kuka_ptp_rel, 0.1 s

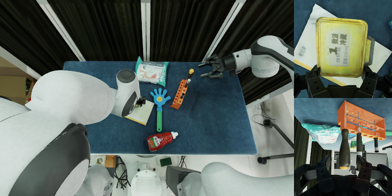R joints -69 60 61 -99 9 108 19, 583 -265 176, -12 89 -45, -99 -15 -2, 52. L joints -32 9 11 -152 -7 160 -72, 392 99 60, -1 -1 -100, 20 -98 1, 67. Camera 118 6 872, 38 2 -93, 7 -100 0

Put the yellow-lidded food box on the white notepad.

R: GRIP(52.1)
L: PTP_REL {A1 -0.15, A2 -0.19, A3 -0.14, A4 -0.24, A5 0.13, A6 0.05, A7 -0.40}
L: GRIP(27.0)
